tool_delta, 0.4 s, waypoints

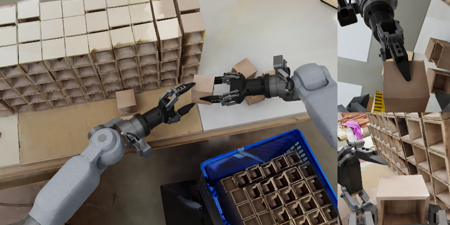R 105 970 450, -93 35 8, 17 24 96, 60. L 74 961 435, 82 11 57, 5 96 -26, 89. Camera 1136, 0 93 37, 100 0 0

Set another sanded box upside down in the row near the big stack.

R502500500500500500484 L499500524500500499496
